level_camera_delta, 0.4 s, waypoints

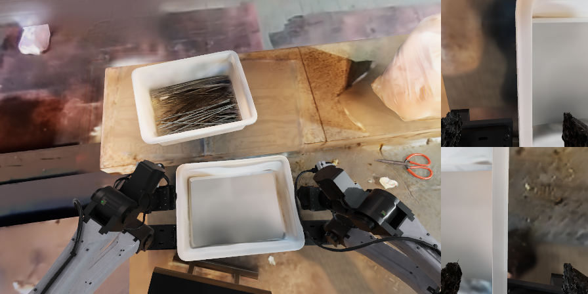R 272 721 99, -16 94 29, 99 14 9, 75. L -180 714 87, 16 97 19, 99 -17 4, 75. Camera 856, -1 94 33, 100 1 0

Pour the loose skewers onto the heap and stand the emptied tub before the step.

done
